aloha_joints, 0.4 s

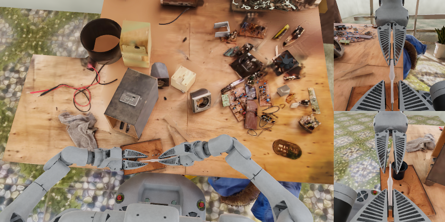R joints -44 -63 -31 -128 21 -23 57, 293 4 127, -11 76 -64, 99 14 0, 9. L joints 88 63 -4 -120 -27 0 -52, 283 82 123, 12 -86 -50, -99 -14 0, 25. Camera 31 -29 1407, 36 2 -93, 8 -100 1
[1.535, 1.096, -0.078, -2.098, -0.477, 0.003, -0.910, 0.21, -0.775, -1.096, -0.545, -2.227, 0.369, -0.396, 1.003, 0.07]

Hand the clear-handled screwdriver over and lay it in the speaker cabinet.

[1.534, 1.096, -0.077, -2.102, -0.477, 0.009, -0.908, 0.00, -0.774, -1.096, -0.545, -2.227, 0.370, -0.396, 1.003, 0.00]
